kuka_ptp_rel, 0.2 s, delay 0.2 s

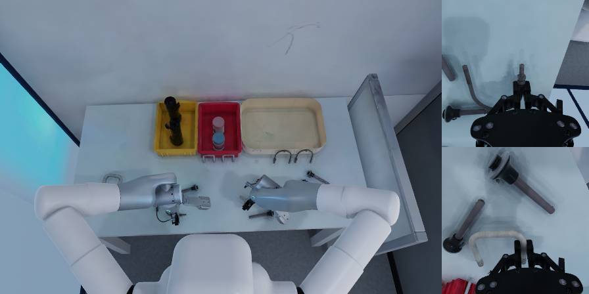R joints 100 41 -125 -111 -75 -47 16, 360 -115 40, 10 17 -98, -82 57 1, 8. L joints -108 39 131 -117 -72 57 -14, 302 160 39, -1 1 -100, -99 -15 1, 5. Camera 10 -15 1262, 43 1 -90, 1 -100 0

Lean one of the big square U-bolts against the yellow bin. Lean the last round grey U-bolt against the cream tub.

R: GRIP(0.0)
L: PTP_REL {A1 -0.18, A2 0.08, A3 0.08, A4 -0.03, A5 0.11, A6 -0.05, A7 -0.20}
L: GRIP(0.0)
